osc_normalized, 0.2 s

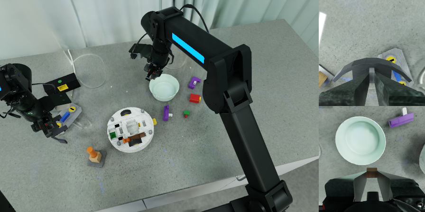R 503 -103 131, 10 14 -98, -78 63 1, 19. L 399 281 108, 0 0 -100, 93 38 0, 8. Camera 28 15 713, 50 -15 -85, -26 -96 1

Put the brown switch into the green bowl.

[0.065, -0.044, -0.184, 0.004, -0.020, -0.047, 1.00, 0.000, 0.000, 0.000, 0.000, 0.000, 0.000, 1.00]
